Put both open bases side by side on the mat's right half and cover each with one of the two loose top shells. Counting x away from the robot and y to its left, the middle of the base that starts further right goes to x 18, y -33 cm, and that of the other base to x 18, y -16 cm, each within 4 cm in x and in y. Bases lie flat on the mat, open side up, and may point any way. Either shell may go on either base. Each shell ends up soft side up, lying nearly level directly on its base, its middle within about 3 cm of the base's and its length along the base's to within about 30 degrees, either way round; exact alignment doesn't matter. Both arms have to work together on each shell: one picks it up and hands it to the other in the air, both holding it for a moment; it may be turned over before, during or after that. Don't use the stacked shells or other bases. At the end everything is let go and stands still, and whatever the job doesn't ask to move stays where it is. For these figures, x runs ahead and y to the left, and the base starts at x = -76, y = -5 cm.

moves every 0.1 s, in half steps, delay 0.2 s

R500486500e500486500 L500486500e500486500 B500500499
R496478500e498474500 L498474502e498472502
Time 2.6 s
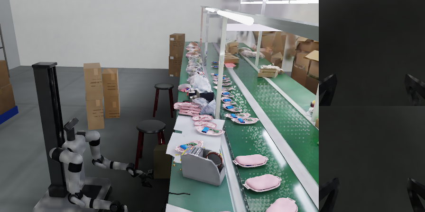C520 R473867625571567480492479403089e359810648 L488867766573568507487523404089e372810767

R496466500e498462500 L498464502e498462502
R496464502e498458500 L498460502e498458500
R496462502e498458500 L498458502e498456500
R496462500e498458500 L498458500e498456502
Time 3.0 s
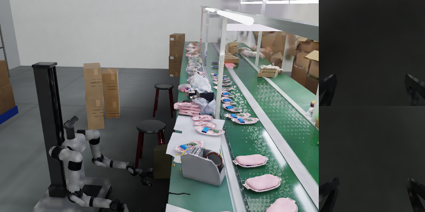C520 R473863625571567480492479403089e359807648 L488863766573568507487523404089e372807767

R496462500e498458500 L498458500e500456502
R496462500e498458500 L498458502e498456502
R496462500e498458500 L498458502e500456500
R496462502e498458500 L498458502e500456500
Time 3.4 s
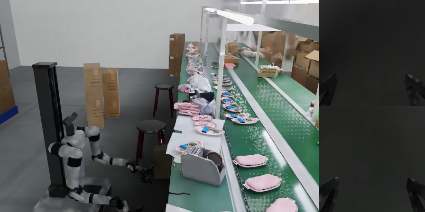C520 R473856625571567480492479403089e359800648 L488856766573568507487523404089e372800767

R496462502e498458500 L500458500e500456500
R496462500e498458500 L500458500e500456500
R496462500e498458500 L498458502e498458502
R496462502e498458500 L498460502e498456502
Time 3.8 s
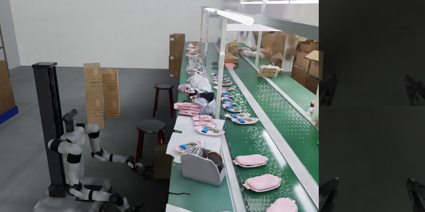C520 R473848625571567480492479403089e359792648 L488848766573568507487523404089e372792767

R496462500e498458500 L498458500e498456502
R496464500e498458500 L498458502e498456500
R496464500e498458500 L498458502e498456500
R496462500e498458500 L498458500e500456500
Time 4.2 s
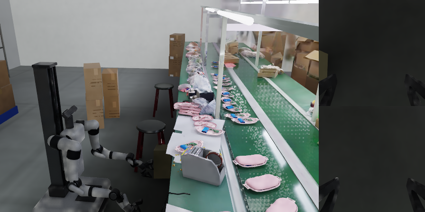C520 R474841625571567480492479403089e359785648 L488841766573568507487523404089e372785767

R496462502e498458500 L500458502e500456502
R496464502e498458500 L498458502e500456502
R496464500e498458500 L498458502e498456502
R496462500e498458500 L498458502e500456500
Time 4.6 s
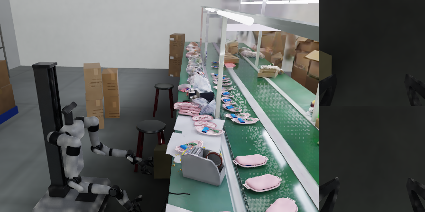C520 R474835625571567480492479403089e359779648 L488835766573568507487523404089e372779767

R496462500e498458500 L500458500e500456500
R496462500e498458500 L498458500e500456500
R496464500e498458500 L498458500e498456502
R496464502e498458500 L498458500e498456502
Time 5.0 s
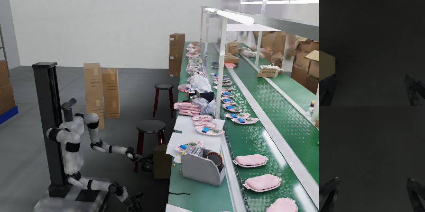C520 R474828625571567480492479403089e359772648 L488828766573568507487523404089e372772767

R496462502e498458500 L500458502e500458500
R496462500e498458500 L498458502e500458500
R496464500e498458500 L498458500e498456502
R496464502e498456500 L498458502e500456502
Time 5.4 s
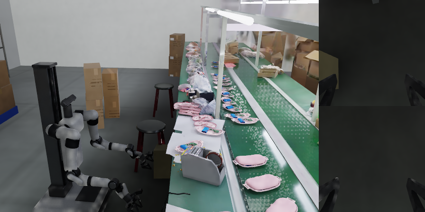C520 R474821625571567480492479403089e359765648 L488821766573568507487523404089e372765767

R496462500e498458500 L500456502e500456500
R496460500e498458500 L498458502e500456500
R496462500e498458500 L498458502e498456502
R496464500e498458500 L498458502e498456502
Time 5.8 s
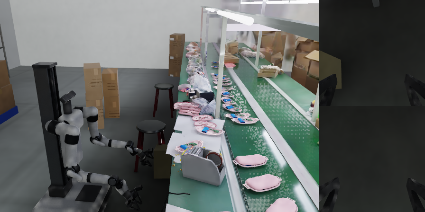C520 R474814625571567480492479403089e359758648 L488814766573568507487523404089e372758767

R496464500e498458500 L498458500e500458500
R496464502e498458500 L498458500e500456500
R496462502e498458500 L500458500e500456500
R496462500e498458500 L500456502e500456502
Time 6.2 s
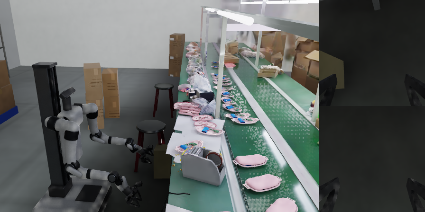C520 R474806625571567480492479403089e359750648 L488806766573568507487523404089e372750767

R496462500e498458500 L498458502e498456502
R496464500e498458500 L498458502e498456500
R496464500e498458500 L498458500e500456500
R496462502e498458500 L500458500e500456500
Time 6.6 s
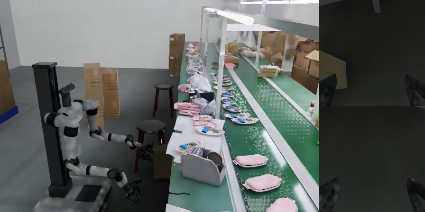C520 R474800625571567480492479403089e359744648 L488800766573568507487523404089e372744767

R496462502e498458500 L500458502e500456502
R496464500e498458500 L498458502e498456502
R496464500e498458500 L498458502e498456502
R496462500e498458500 L498458500e498456500
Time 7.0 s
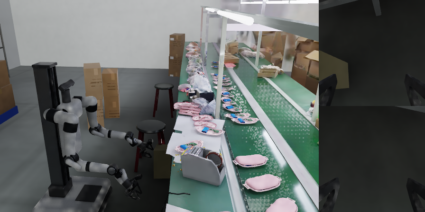C520 R474793625571567480492479403089e359737648 L488793766573568507487523404089e372737767

R496472500e498468500 L498468500e498468500
R496488502e498482500 L498482500e500480500
R496500502e498492500 L498494502e500490500
R494504501e498494500 L498498502e500494500
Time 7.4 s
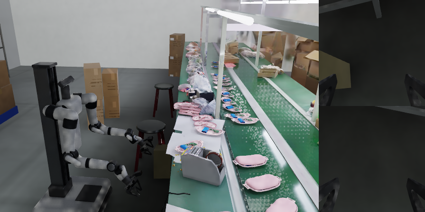C520 R474786625571567480492479403089e359731648 L488787766573568507487523404089e372731767

R494504501e498496500 Le500494500
R494506501e498496500 Le500494500
L498500504
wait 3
R500484500e500484500 L498484500e500484500
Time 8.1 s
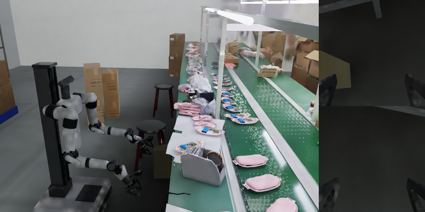C520 R474786625571567480492479403089e359731648 L488787767573568507487523404089e372730767

R500470500e500470500 L500470500e500470500
R500460500e500460500 L502458500e500460500
R500458500e500458500 L502456500e500458500
R500458500e500456500 L500456500e500458500
R500458500e500456500 L500456500e500456500
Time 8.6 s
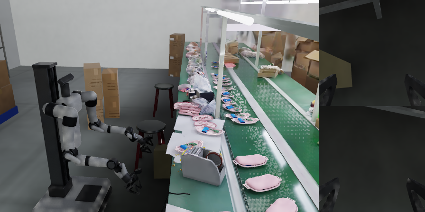C520 R474782625571567480492479403089e359727648 L488783767573568507487523404089e372726767

R500456500e500456500 L502454498e500456500
R500456500e500456500 L502454498e500456500
R500458500e500458500 L500456500e500456500
R500458500e500458500 L500456500e500456500
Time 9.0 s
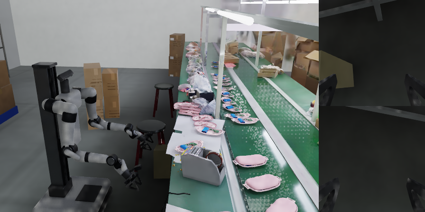C520 R474774625571567480492479403089e359719648 L488775767573568507487523404089e372718767

R500458500e500458500 L502454500e500456500
R498458500e500458500 L502454500e500456500
R500458500e500456500 L500456500e500456500
R500456500e500456500 L500456500e500456500
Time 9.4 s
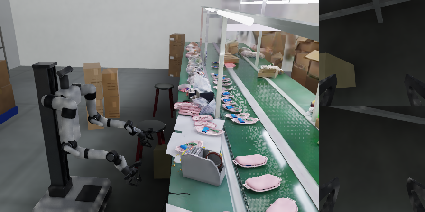C520 R474767625571567480492479403089e359712648 L488768767573568507487523404089e372711767

R500456500e500458500 L502454500e500456500
R500456500e500458500 L502454500e500456500
R500458500e500458500 L502456500e500456500
R500456500e500456500 L502454500e500456500
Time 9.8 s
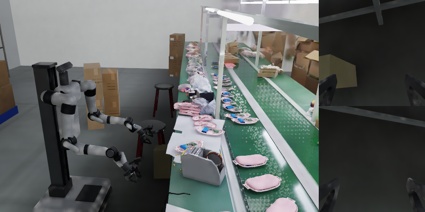C520 R473761625571567480492479403089e359706648 L488762767573568507487523404089e372705767

R500456500e500456500 L500456500e500456500
R500456500e500456500 L500456498e500458500
R500456500e500458500 L502456500e500458500
R500456500e500458500 L502454500e500458500
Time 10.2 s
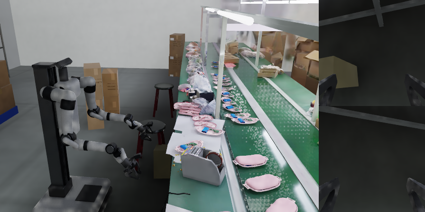C520 R473754625571567480492479403089e359699648 L488755767573568507487523404089e372698767

R500456500e500456500 L502456498e500456500
R500456500e500456500 L500456498e500456500
R502456500e500456500 L500456500e500456500
R502456500e500456500 L502456500e500456500
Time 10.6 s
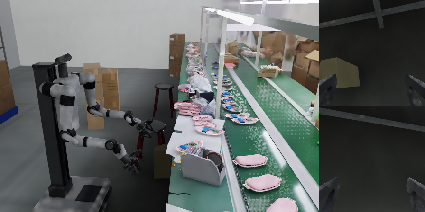C520 R473746625571567480492479403089e359691648 L488747767573568507487523404089e372691767

R502454500e500458500 L502454500e500456500
R500456500e498458500 L500456500e500458500
R500456500e500456500 L500456500e500456500
R500456500e500456500 L502454500e500456500
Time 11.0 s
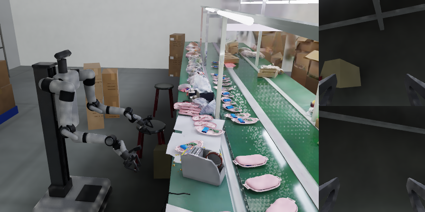C520 R473739625571567480492479403089e359684648 L488740767573568507487523404089e372684767

R500456500e500456500 L502454500e500456500
R500458500e500458500 L500456500e500458500
R500456500e500456500 L500456500e500456500
R500456500e500456500 L502456498e500456500
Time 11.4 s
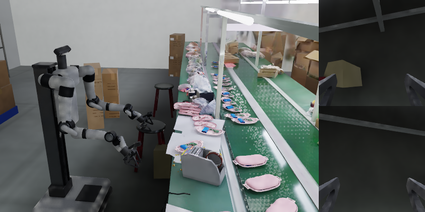C520 R473733625571567480492479403089e359678648 L488734767573568507487523404089e372677767

R502454500e500456500 L502456498e500456500
R502456500e500458500 L500456500e500458500
R500456500e500458500 L500456500e500458500
R500456500e500456500 L500456500e500456500
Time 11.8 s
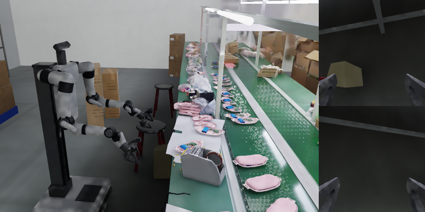C520 R473725625571567480492479403089e359670648 L488726767573568507487523404089e372669767

R500456500e500456500 L502456500e500456500
R500456500e500456500 L502456500e500456500
R500456500e500458500 L500456500e500458500
R502456500e500456500 L500456500e500458500
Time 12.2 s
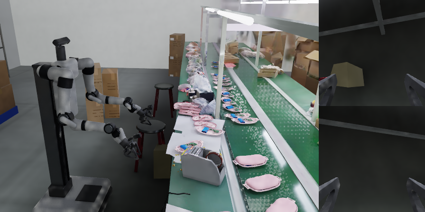C520 R473719625571567480492479403089e359664647 L488720767573568507487523404089e372663767

R502456500e500456500 L500456500e500456500
R500456500e500456500 L502456500e500456500
R500456500e500458500 L502456500e500456500
R500456500e500458500 L500456498e500456500
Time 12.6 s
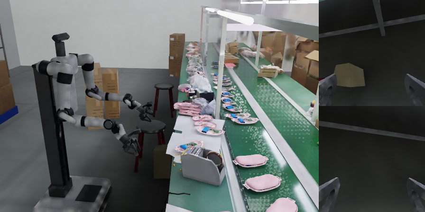C520 R473712625571567480492479403089e359657647 L488713767573568507487523404089e372656767

R500466500e500466500 L500468498e500468500
R500480500e500480500 L500480500e500480500
R500492500e500492502 L500492500e500492500
Re502494502 Le500494498
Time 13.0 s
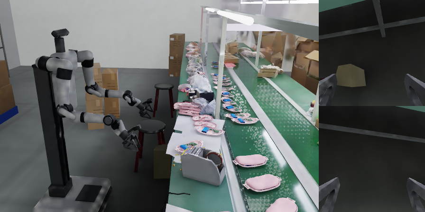C520 R473706625571567480492479403089e359651647 L488707767573568507488523403089e372651768

Re502494502 Le502494498
Re502496502 Le502494498
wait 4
R473482511504484504500 L493478489496504502500
R444468522507468509500 L481460476490508505500
R412456526510452515500 L471438457485514508500
R391456530512444519500 L462430448481518510500
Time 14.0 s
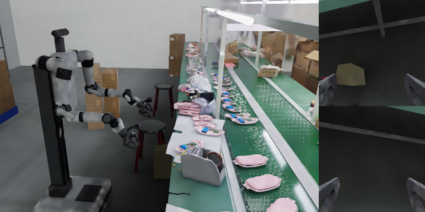C520 R471702628572568486500481402089e354650643 L487703766572569505487521403089e370650769

R384450527512442519500 L460428450479518510500
R384450529510442519500 L461430454481516510500
R405464528508452517500 L470446467487512507500
R426476524507464513500 L479460472489510505500
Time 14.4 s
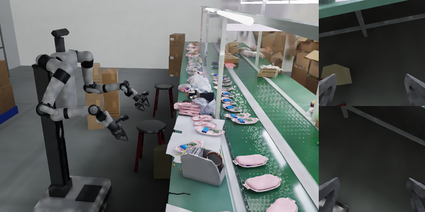C520 R448689635560576524544493411089e336641625 L479687754566573486473506404089e367650774

R462490516505482508500 L489482487492504505500
R487500505500494504500 L496496498
R498502504
hold
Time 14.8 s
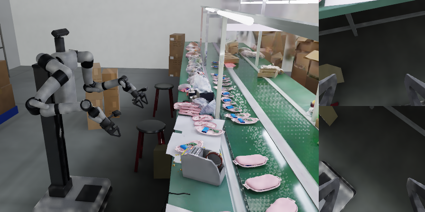C520 R439686638551579534557499418089e329634617 L476682751564574480470501405089e366650775

hold
R502496498
hold
hold
B505500500
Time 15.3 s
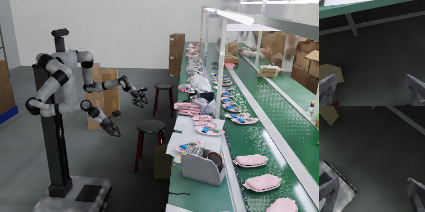C520 R438687639550579535558499418089e329634617 L476682751564574480469501405089e366650775

B510500500
B515500500
B518500500
B519500500
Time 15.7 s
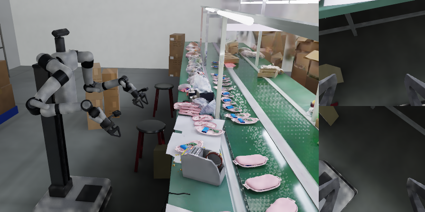C520 R439687638550579535558499418089e330634617 L477682751564574480469500405089e367650775

B519500500
B518501500
B518501500
B518501500
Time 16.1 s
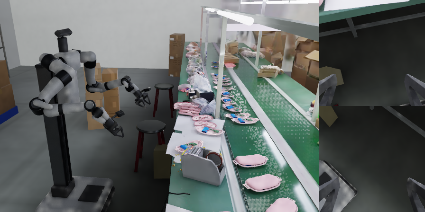C520 R444687638550579535558499418089e335634616 L482682750564574480469500405089e372650774

B519501500
B519501500
B519501500
B519501500
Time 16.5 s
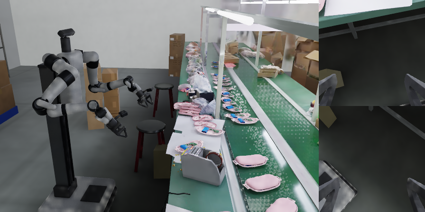C520 R449687637550579535558499418089e340634616 L487682750564574480469500405089e377650774

B519501500
B519501500
B519501500
B519501500
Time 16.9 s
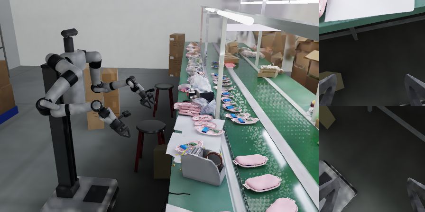C520 R454687637550579535558499418089e345634615 L492682749564574480469500405089e382650773

B518501500
B518501500
B518501500
B519501500
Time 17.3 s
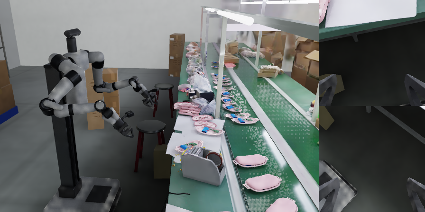C520 R459687636550579535558499418089e350634615 L497682749564574480469500405089e387650773

B519501500
B519501500
B519501500
B519501500
